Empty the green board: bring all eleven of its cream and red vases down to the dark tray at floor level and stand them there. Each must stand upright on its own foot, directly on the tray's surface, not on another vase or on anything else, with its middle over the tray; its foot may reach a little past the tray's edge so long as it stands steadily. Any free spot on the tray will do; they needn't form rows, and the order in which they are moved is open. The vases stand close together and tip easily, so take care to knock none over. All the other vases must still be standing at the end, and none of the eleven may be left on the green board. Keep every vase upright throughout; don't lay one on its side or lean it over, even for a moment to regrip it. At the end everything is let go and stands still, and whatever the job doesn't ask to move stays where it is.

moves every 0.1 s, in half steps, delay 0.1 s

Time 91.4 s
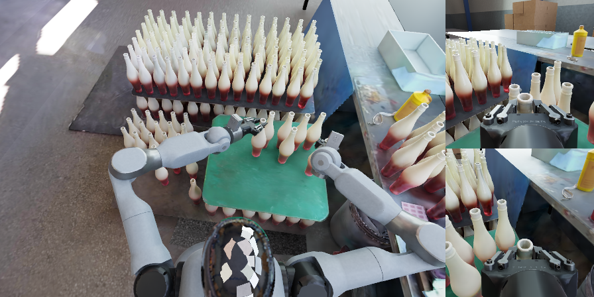C555 R619723413539560570588500452028e644675289 L554720440573534559563500422027e424672349

R435500494500488500490 L440508502498492502490
R435502494500488502490 L442502504500492500490
R436502496500488502490 L438506504500494500490
R436504496500488502490 L438506506498492500490
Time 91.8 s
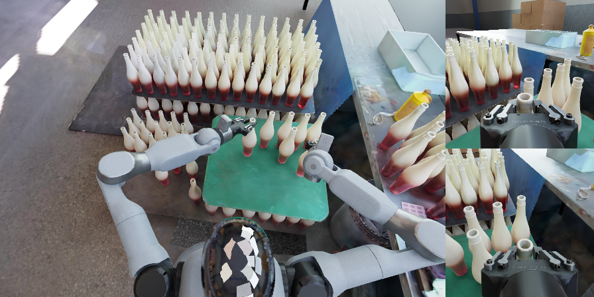C555 R606722412532560573592500460028e643673291 L541721442570534563567500426027e416672345

R436504498500488500490 L438506506498492500490
R436504498500486500490 L440504504500492502490
R436504500500486502490 L438506506500492502490
R438506500500486502490e487474519 L440506506498492500490
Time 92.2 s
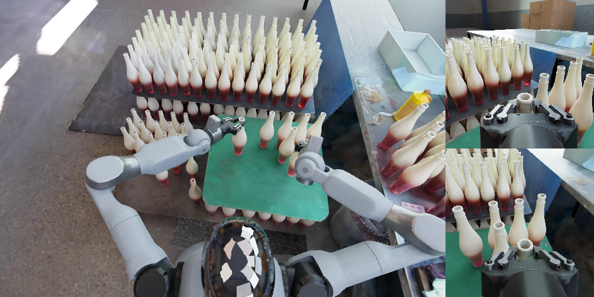C555 R594722412525560576595499469028e641670295 L529721443566534567571500430027e408672340

R436504502500486502490e485474521 L440506506498492500490
R440504502498486500490 L438506506498492502490
R440502504500486500490 L440506504500492502490
R438504504500486500490 L438506506500492502490
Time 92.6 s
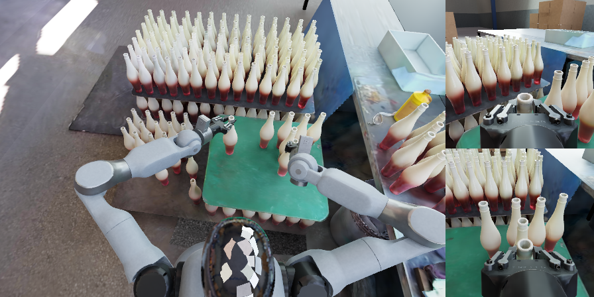C555 R581722412517560578598500479028e638665298 L517721445562534571575499434027e402673335

R438504504500486502490 L440508506498490500490
R438504506500484502490 L438506506498490500490
R432506506498482502490 L434506504498490500490
R428504507498482500490 L428506507498490502490
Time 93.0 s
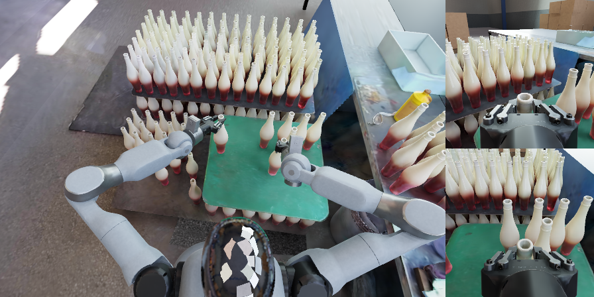C555 R569722414508560580600500490028e635662303 L504721447557534575580499439027e396673331

R428504509498482500490 L426506509500488502490
R450504507500488500490 L448506505500492500490
R456506507500488500490 L454506503498494500490
R450504509500486500490 L450504503498492500490
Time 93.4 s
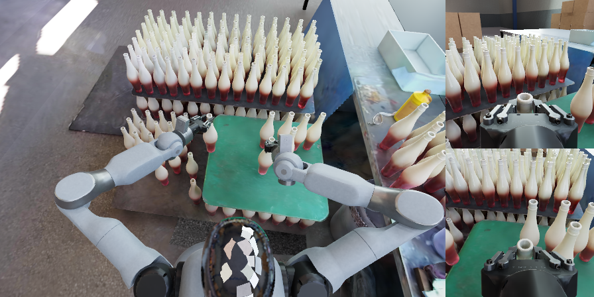C555 R556722415498560580600500502028e632659308 L492721449552534578584499445027e391674325

R442502510498484500490 L438504506500490500490
R442504510498484500490 L438508506500490502490
R442504510500484500490 L440508506498490502490
R442504508500484500490 L440504506498490500490
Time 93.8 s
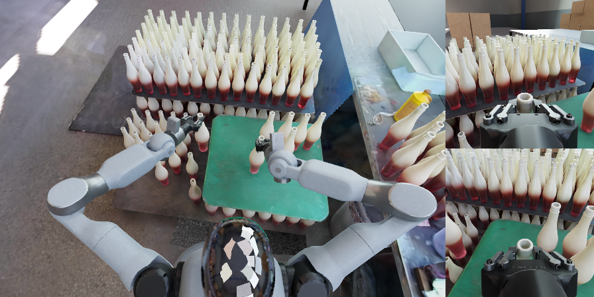C555 R544722417489560579599500514028e628657313 L480721450546534582587500451027e388675321

R442504508498486500490 L438504506498490500490
R442502510498486500490 L436506506498490500490
R442502510500484500490e482506529 L436506508500490500490
R444504510500484500490e484508527 L438506508500490500490
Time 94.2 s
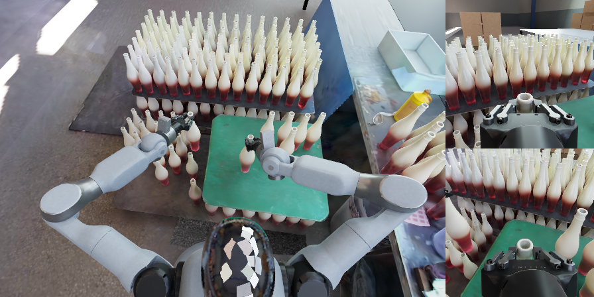C555 R531722418480560578597500525028e623655318 L468721452541534585590499457027e384676316

R442506510498484502490 L438506506500490500490
R440504510498484502490 L438504506498490502490
R444502510500486500490 L436504508498490502490
R444502510500486500490 L436502508500490500490
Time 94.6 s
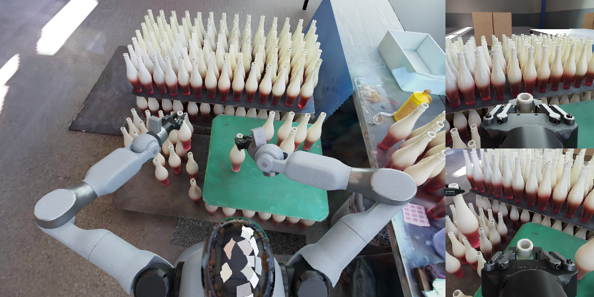C555 R519722419470560574593500537028e619656324 L456721454535534587593499463027e382677312

R442504510500484500490 L436504508500490500490
R443504512500486500490 L438506506498490500490
R439504510498484500490 L432504508498490500490
R431502510498482500490 L426504509500490500490
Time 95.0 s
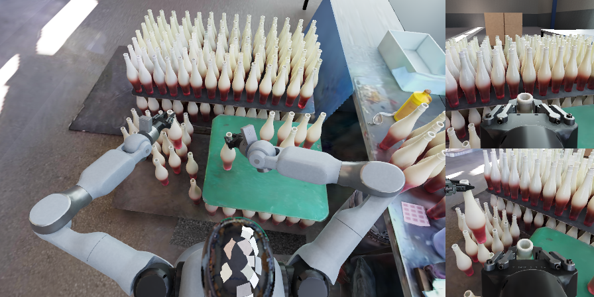C555 R507722421462560570588499548028e614655329 L443721455529534589595499470027e380678309

R431500514500484502490 L422506509500488500490
R453502511500490502490 L446506505498492500490
R452504509498488500490 L446504505498492500490
R439504512498484500490 L436504506500492500490
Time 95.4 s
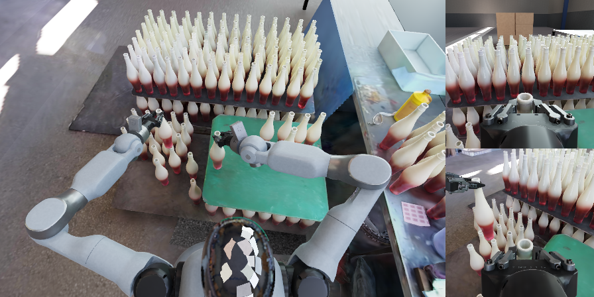C555 R494722422454560566582500558028e607655334 L430721457523534591597499476027e378679306

R427500513500484502490 L420506509500488502490
R453502511500490502490 L442506506498492502490
R457502511498492500490 L452504505498494500490
R451502511498490500490 L448504505498494500490
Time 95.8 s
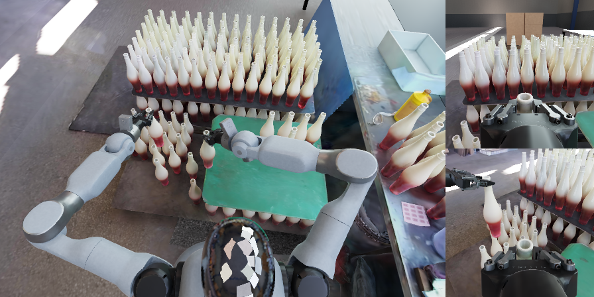C555 R482722423447560560575500566028e600655339 L418721459517534592598500482027e377680304

R440502510500488502490 L436506506498490500490
R443506512500488502490 L434506506500490500490
R445512512500488500490 L438506506500492500490
R445512512500490500490 L436510506498494500490
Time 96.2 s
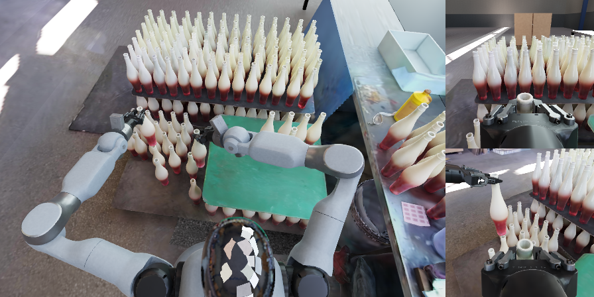C555 R470723424442560555569500573028e592656344 L406720460512534593599500487027e376680302

R445518512498490500490 L438518506498494500490
R445522512498490502490 L436524506498492500490
R449528513498492502490 L442534506498492500490
R451532513498492502490 L444538506498494500490
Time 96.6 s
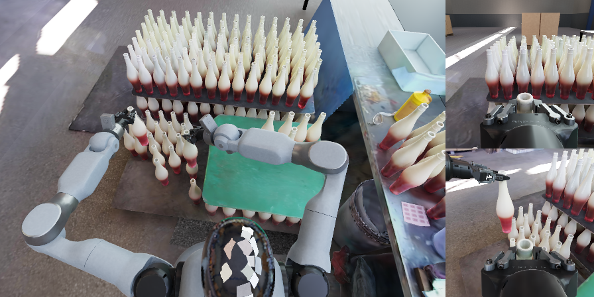C555 R459726426438560550562499578028e583658348 L394722462508534594600499492027e376681302

R455536511500494502490 L452548503
R459542513500496502490 L458554503498496500490
R463550510498496502490 L466560502
R467552510498496502490e475552522 L474564502498496500490
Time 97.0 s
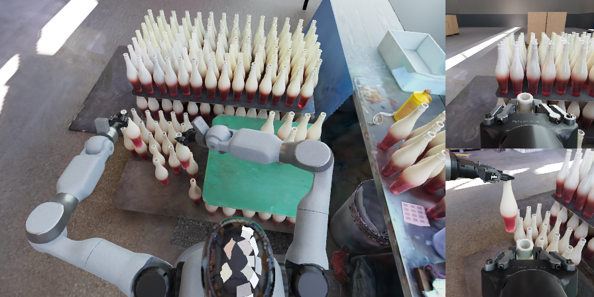C555 R449734427435560546558500582028e576663352 L385730463505534594600500495027e376683304

R475556510500496502490e483558521 L480568501
R476558506 L484570499
R478562503 L488572499
R482562505498498502490 L490570499
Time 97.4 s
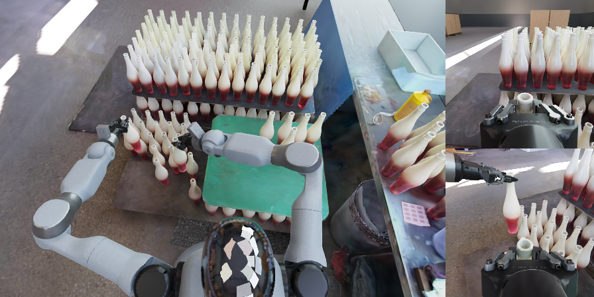C555 R444744428433560544555499583028e571672356 L381742464504533594600500496027e377686307

R490564505e493560512 L496572498
R494564506e497566510 L498572498
R496566502 L500572496
R496566500 L500572496
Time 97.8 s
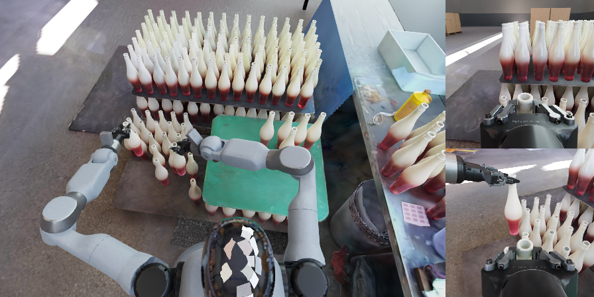C555 R442756428433560543554499584028e569682358 L380754464504533594600500496027e379690310

R498564500 L500572496
R500566500e496552502 L500572496
R500572502e494556502 L498576496
R498576500 L498582496
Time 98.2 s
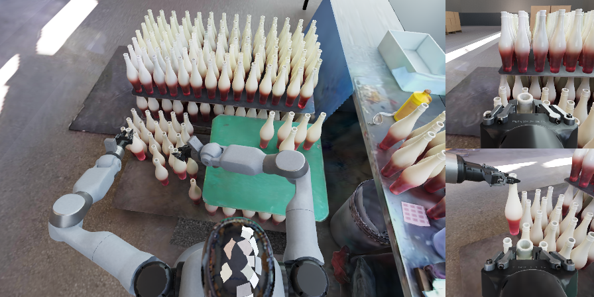C555 R441768428433560543554499584028e567690358 L380766464504533594600500496027e381694315

R498578500 L498586496
R502560498 L498564496
R502560500 L498560496e522514531
R498566502 L496564500e528518538
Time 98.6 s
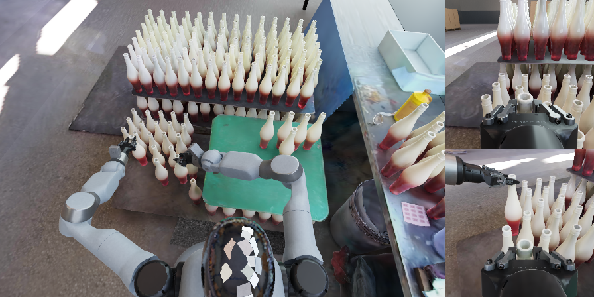C555 R441781428433560543554500584028e565699358 L380780464504534594600499496027e385701320

R500574498 L500578496
R502560498 L494566492
R502546500 L492550495
R500540502 L496540498e521514523
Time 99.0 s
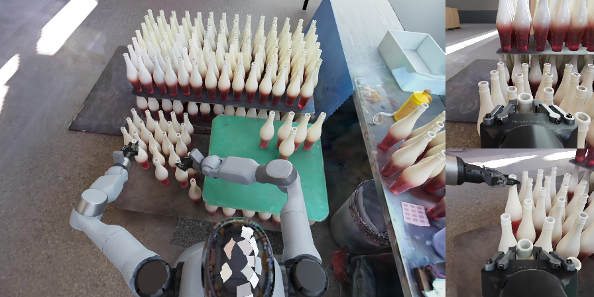C555 R441793428433560543554500584028e562705358 L380792464504534594600500496027e389705325

R500536500 L498534498e524510525
R500524498 L500526496
R500518500e488500501 L494520496
R498516500e486498501 L496520496
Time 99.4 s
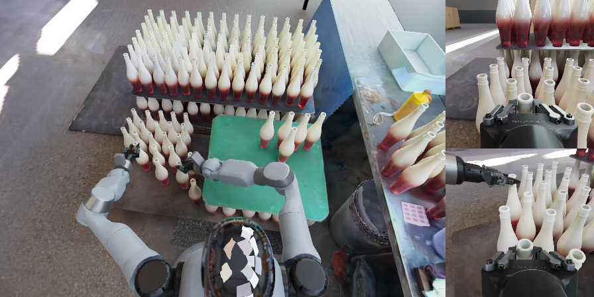C555 R441798428433560543554500584028e560708357 L381796464504534594600499496027e393708329

R498514500 L498522496
R500510504 L498516498e517500517
R500512502 L498512498e517496519
R500510498 L500510498
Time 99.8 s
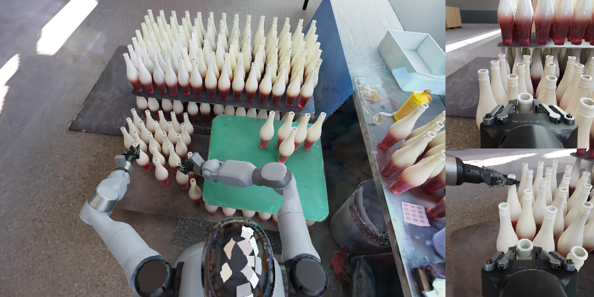C555 R441801429433560543554500584028e559708357 L380800464504534594600499497027e395710331

R498508498 L496510498
R498510500 L496510498
R498512500500498500490 L498514496
R500508500500498500534 L498510498500498500535
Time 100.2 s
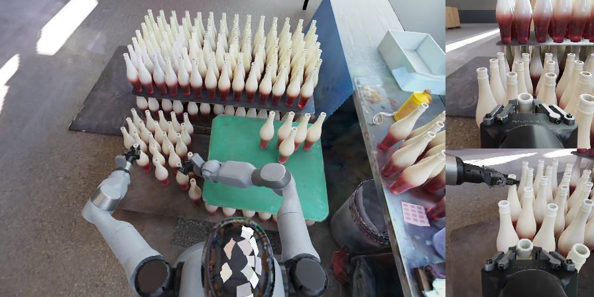C555 R441802428433560543554500584028e558709357 L380801464504534594600500496027e396710332

R500504500500500502534 L498506498498498500535e509496509
R502504498500502502529 L500510496498498500531e507496510
R502506498500502500511 L503514492496502500512
R502508496 L501520490
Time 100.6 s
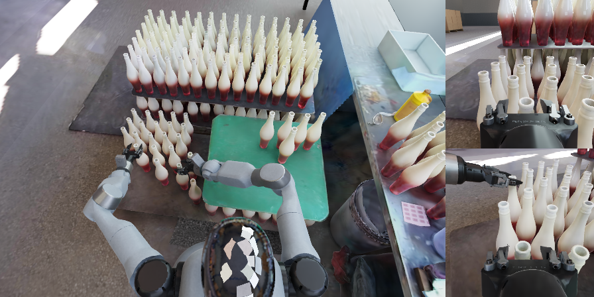C555 R441802429433560543554499584059e558710357 L380799465503533595600500497059e397710333

R502508494 L499518490
R502508494 L497516490
R502508494 L499518490
R502508496 L499518490
R502508496 L499516490
R502508496 L499516490
R502508496 L497518490
R502508496 L497518490
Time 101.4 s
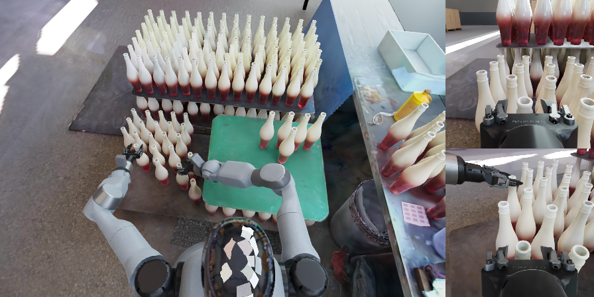C555 R441802429433560544554499584060e558710357 L380799465504533594600499496061e397710333

R500506496 L497518490
R500502498 L499518490
L499518490
L499518490
L499518490
L499518490
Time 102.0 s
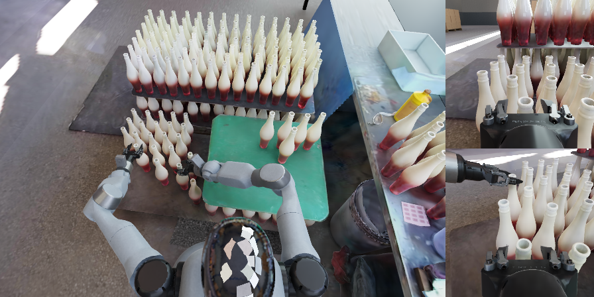C555 R441803429433560544554500584060e558710357 L380799465503533594600499497061e397710333

L499514492
L500508496
L500504498
hold
